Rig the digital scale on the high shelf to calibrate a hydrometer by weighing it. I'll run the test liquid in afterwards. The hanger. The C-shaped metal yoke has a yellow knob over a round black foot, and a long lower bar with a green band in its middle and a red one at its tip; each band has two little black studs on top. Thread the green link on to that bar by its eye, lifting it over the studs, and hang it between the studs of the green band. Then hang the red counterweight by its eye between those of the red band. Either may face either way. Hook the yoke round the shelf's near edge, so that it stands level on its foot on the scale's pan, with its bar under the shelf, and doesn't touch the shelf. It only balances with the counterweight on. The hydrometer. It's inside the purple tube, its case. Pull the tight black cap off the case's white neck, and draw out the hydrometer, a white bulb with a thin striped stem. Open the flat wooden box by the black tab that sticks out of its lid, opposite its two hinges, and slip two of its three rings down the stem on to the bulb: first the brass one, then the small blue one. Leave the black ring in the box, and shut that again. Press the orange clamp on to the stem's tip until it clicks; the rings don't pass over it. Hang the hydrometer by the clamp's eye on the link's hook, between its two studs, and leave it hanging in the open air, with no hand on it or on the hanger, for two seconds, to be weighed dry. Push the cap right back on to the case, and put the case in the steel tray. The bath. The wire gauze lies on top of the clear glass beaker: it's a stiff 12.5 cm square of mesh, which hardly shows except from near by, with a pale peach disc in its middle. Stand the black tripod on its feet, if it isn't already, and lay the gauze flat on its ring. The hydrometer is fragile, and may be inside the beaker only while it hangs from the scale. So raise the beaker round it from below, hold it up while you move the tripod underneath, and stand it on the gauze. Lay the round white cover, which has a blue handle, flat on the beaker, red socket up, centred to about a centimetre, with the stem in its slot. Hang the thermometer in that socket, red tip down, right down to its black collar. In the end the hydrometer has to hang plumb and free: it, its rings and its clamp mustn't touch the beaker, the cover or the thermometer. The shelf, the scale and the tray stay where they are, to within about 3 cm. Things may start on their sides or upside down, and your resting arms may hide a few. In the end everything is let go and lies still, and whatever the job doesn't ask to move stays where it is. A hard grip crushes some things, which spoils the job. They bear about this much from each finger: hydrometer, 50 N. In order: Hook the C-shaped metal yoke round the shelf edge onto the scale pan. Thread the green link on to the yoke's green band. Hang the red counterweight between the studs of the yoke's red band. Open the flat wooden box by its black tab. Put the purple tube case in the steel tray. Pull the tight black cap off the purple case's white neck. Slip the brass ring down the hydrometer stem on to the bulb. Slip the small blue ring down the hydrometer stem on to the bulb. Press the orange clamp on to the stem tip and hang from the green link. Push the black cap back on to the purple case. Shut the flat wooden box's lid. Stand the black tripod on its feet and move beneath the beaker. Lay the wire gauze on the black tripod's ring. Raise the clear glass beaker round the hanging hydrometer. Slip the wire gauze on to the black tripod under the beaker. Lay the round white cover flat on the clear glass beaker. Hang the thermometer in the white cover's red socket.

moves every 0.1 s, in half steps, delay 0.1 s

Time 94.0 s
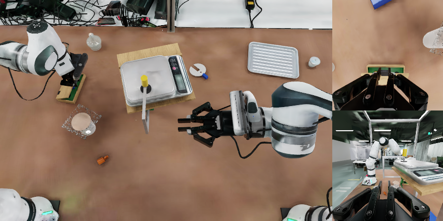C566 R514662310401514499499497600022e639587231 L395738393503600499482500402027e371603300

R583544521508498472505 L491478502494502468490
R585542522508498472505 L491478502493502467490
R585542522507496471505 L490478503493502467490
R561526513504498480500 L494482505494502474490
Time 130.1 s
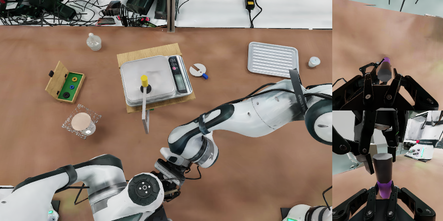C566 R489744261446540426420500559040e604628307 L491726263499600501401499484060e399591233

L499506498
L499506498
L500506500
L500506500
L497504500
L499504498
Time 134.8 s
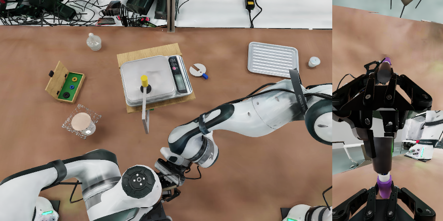C566 R489744261446540426420500560040e604628307 L491718264502600498401502483040e393590233

L494430502508500503490
L493440501508500503490
L492450499508500503490
L490464498508500503490
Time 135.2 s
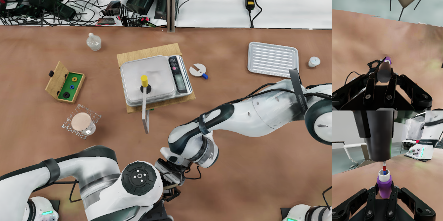C566 R489744261446540426420500560040e604628307 L492711264501600497401501484040e391589231

L490474498505500503490
L490480498
L489482499
L489482499
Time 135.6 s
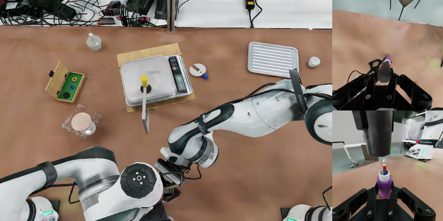C566 R489744261446540426420500559040e604628307 L492709264502600499401501485040e390590228

L489482496
L489482496
L490482495
L489482496
L489482496
L489482496
L489482496
L490482495
L492484497
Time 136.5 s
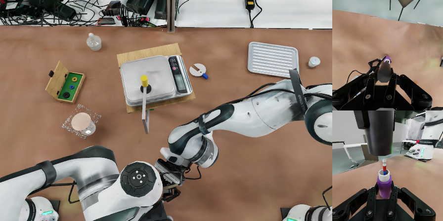C566 R489744261446540426420500559040e604628307 L492708264501600499401501485040e389590228

L496488498
L496492501
L496494501
L496496501
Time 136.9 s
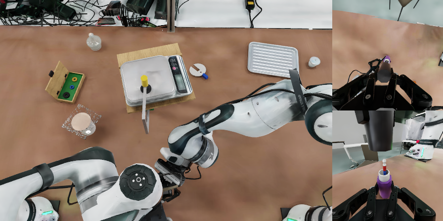C566 R489744261446540426420500559040e604628307 L491707263501600500401501485040e388590226

L496496501
L496496501
L496496501
L497496500
L497496500
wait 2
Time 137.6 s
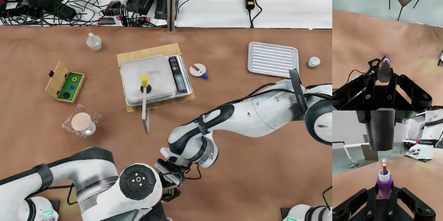C566 R489744261446540426420500559040e604628307 L491707264500600500401500485040e388590226

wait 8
L498502491
L496504483
L490508461
L483512443
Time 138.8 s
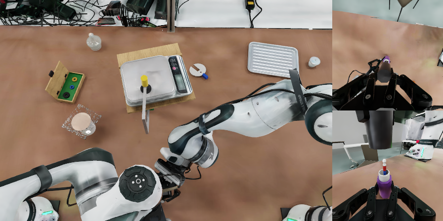C566 R489744261446540426420500559040e604628307 L491706262500600500401500485040e388590225

L479522429
L475532421
L477528446
L483540452506496500490
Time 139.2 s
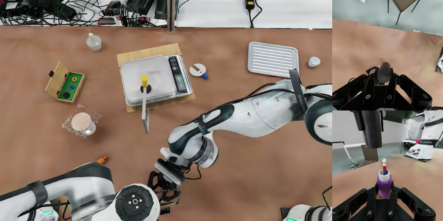C566 R489744261446540426420500559040e604628307 L489708250500600498401499486040e385591222

L490552451504496499490
L496552461
L498564457
L501574455
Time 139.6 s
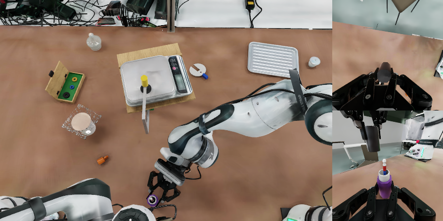C566 R489744261446540426420500559040e604628307 L487712243499600500401499485040e383592219

L505584456
L506590455
L509586464495500497490
L512578471492500497490
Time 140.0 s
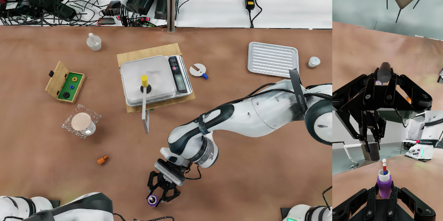C566 R489744261446540426420500559040e604628307 L485724237498600504401499484040e388593218

L515568477492500497490
L516560479490500495490
L519540479492500494490
L521532482494502492490
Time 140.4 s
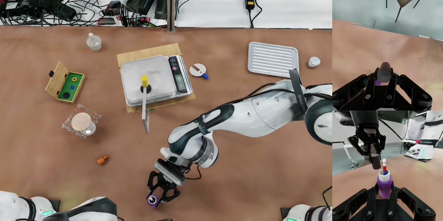C566 R489744261446540426420500560040e604628307 L484735235496600502402497483040e396595219

L522526486496504493490
L523526491498506491490
L525520495501506492490
L524518498501506492490
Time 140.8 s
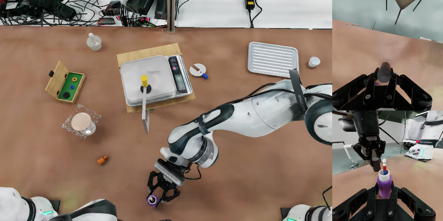C566 R489744261446540426420500559040e604628307 L484740233496600500402496482040e399596218

L527516498501506492490
L529514497501506492490
L529512497501506492490
L530510495501506492490
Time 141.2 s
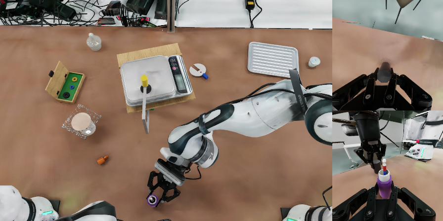C566 R489744261446540426420500560040e604628307 L483744234496600500402496482040e401598217

L532508494501506492490
L533504493499506490490
L533500493499506490490
L533496493499506490490
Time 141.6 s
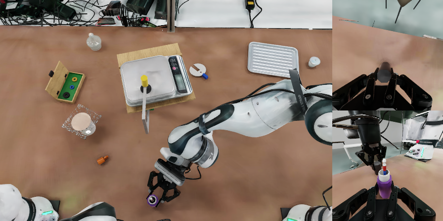C566 R489744261446540426420500560040e604628307 L483746234496600500402496482040e403599215

L532494494499506490490
L532492491499506490490
L526494494499504493490
L520494493500504494490
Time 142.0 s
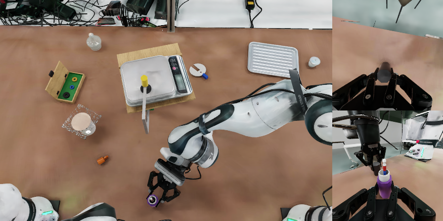C566 R489744261446540426420500560040e604628307 L484746234498600501402498483040e403599215

L520494493499504496490
L519494494499504496490
L519494494499504496490
L519494494
L518496493
L516496494
L516496494
L517494496
L517494496
L517494496
L516494494
L516494494
L516496494
L513496497
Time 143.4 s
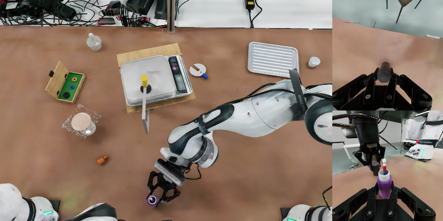C566 R489744261446540426420500560040e604628307 L485746234498600500401498483040e403599215

L512498495
L512496495
L512496495
L512496495
L510496497
L510496497
L510498497
L509498498
L509498498
L509498498
L509498498
L509498498
L507498499
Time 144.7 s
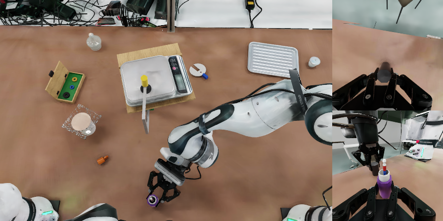C566 R489744261446540426420500560040e604628307 L486745233499600500401499484040e404599215

L504498499
hold
hold
hold
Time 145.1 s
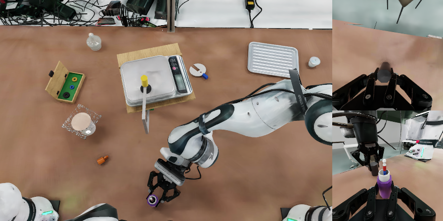C566 R489744261446540426420500560040e604628307 L487745233500600500401500485040e404599215

hold
L499498498500500500520
L499498498500500500520
L499498498500500500520
L499498498500500500515
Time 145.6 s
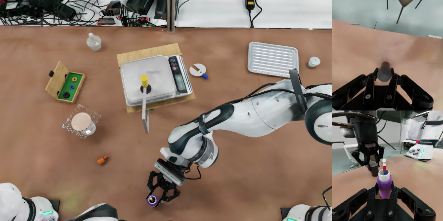C566 R489744261446540426420500560040e604629307 L487745233500600500401500485052e404599215

hold
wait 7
L499490498
L499480498
L497458500
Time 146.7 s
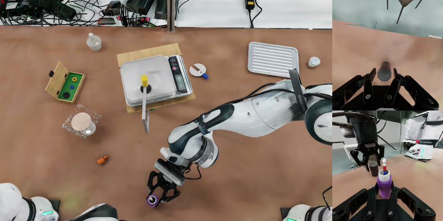C566 R489744261446540426420500560040e604629307 L487745233500600500401500485060e403599215

L496438501
L488428502
L480426501494496502500
L472432508493494504500
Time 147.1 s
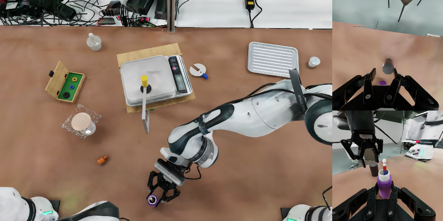C566 R489744261446540426420500560040e604629307 L490738235502600504401503486060e400597216

L468440512492494506500
L465452517491494508500
L465460524494496508500
L466466531495496507500
